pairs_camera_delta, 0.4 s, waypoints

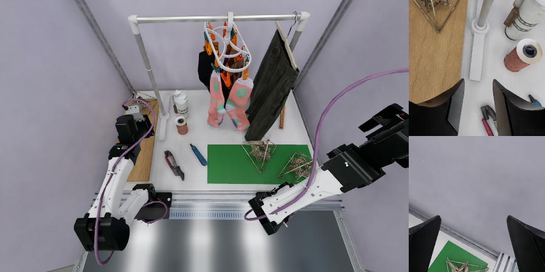R 535 -7 447, 88 -39 26, 47 76 -45, 86. L -273 -47 791, -2 -54 84, 99 -15 -8, 37. Camera 865, -3 -49 -87

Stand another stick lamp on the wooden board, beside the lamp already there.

R: rotation rx=+0.0 ry=+0.1 rz=+0.0 | L: position x=+145 y=+73 z=-39 rotation rx=+1.1 ry=+13.3 rz=+15.0 grip=+1
